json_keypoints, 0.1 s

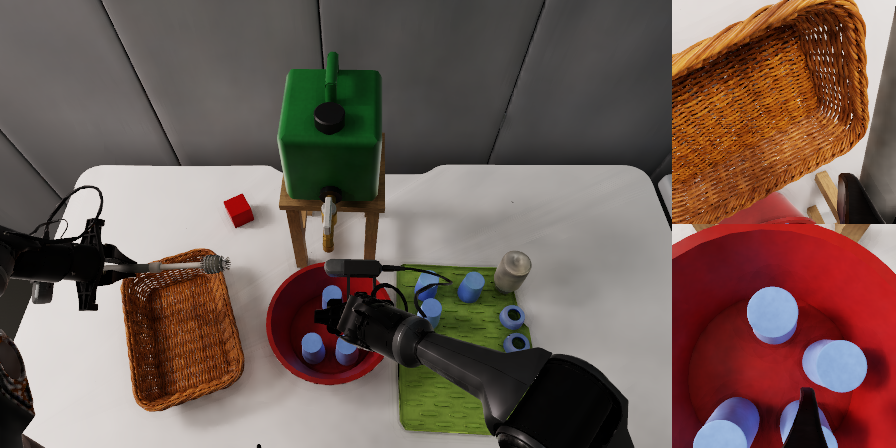R 310 -31 112, 42 1 -91, 2 -100 -1, 55. L 354 366 168, 33 -38 -86, 94 7 33, 14. Camera -6 -23 896, 54 4 -84, 5 -100 -2
{"right": {"points": [259.5, -33.0, 220.8, 309.7, 6.2, 112.4, 311.1, -69.1, 111.9]}, "left": {"points": [313.8, 412.2, 271.8, 369.9, 367.3, 174.1, 337.5, 365.0, 162.6]}}

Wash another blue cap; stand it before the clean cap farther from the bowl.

{"right": {"points": [260.2, -32.1, 219.1, 310.5, 7.3, 110.7, 311.9, -68.4, 110.3]}, "left": {"points": [313.8, 412.2, 271.7, 363.1, 366.9, 171.7, 344.3, 365.5, 165.0]}}
